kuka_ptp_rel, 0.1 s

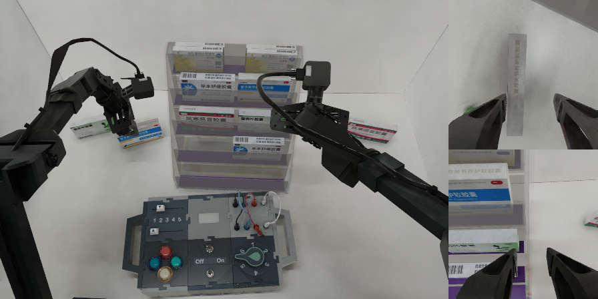R joints 25 3 23 -42 31 58, 453 -150 251, 68 -3 -73, -3 -100 1, 30. L joints 3 36 -11 -16 61 80, 511 275 110, 8 -23 -97, -94 -34 1, 47. Camera 14 7 862, 49 2 -87, 3 -100 0

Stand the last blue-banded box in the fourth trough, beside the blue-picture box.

R: PTP_REL {A1 -0.03, A2 0.00, A3 -0.01, A4 -0.14, A5 -0.08, A6 0.22}
R: GRIP(29.0)
L: PTP_REL {A1 0.02, A2 0.01, A3 0.02, A4 0.01, A5 0.02, A6 0.11}
L: GRIP(48.1)
